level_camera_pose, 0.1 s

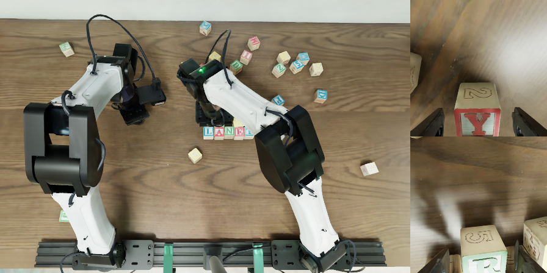R 55 754 306, 20 98 0, 98 -20 0, 48. L -192 757 329, 0 100 0, 44 0 -90, 54. Camera 787, 2 95 32, 100 -2 0
R514689327520598500598480500048 L452689332500600500544500410054

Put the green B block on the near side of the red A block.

R514683327518598503598482500049
